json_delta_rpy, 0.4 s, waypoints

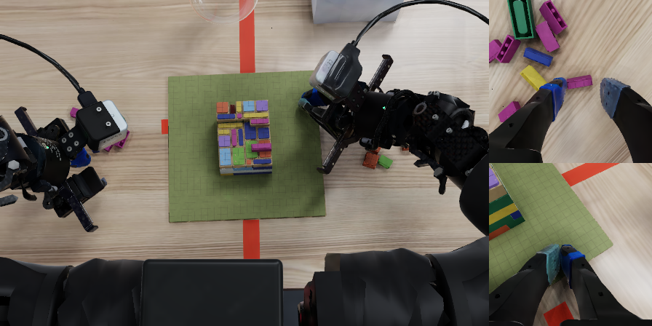R 318 -76 13, 42 67 -61, 85 -53 0, 0. L 228 190 22, 17 -27 -95, -85 -53 0, 30. Camera -15 -2 849, 29 1 -96, -3 -100 -1

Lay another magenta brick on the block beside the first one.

{"right": {"position": {"x": -0.1, "y": -0.2, "z": 0.0}, "rotation": {"roll": 0.0, "pitch": 0.0, "yaw": -0.1}}, "left": {"position": {"x": 0.2, "y": 2.0, "z": -5.3}, "rotation": {"roll": 0.1, "pitch": 0.2, "yaw": 0.2}, "grip": 0.16}}
